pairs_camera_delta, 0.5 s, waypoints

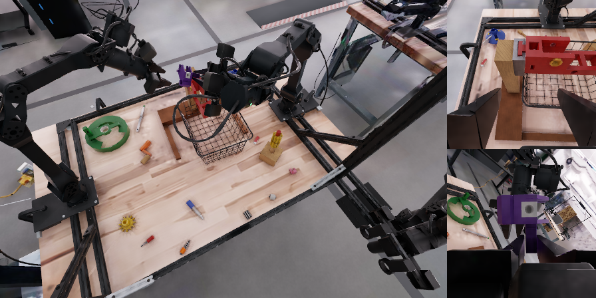R -72 -200 578, -84 -37 41, 23 -91 -35, 11. L -203 -247 729, 65 7 76, 44 78 -45, 61. Camera 774, 1 -50 -87

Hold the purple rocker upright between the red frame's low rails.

R: position x=-12 y=-2 z=+6 rotation rx=-0.3 ry=+0.4 rz=+0.1 grip=-11 | L: position x=+0 y=+0 z=+0 rotation rx=+0.1 ry=+0.1 rz=+0.0 grip=+1
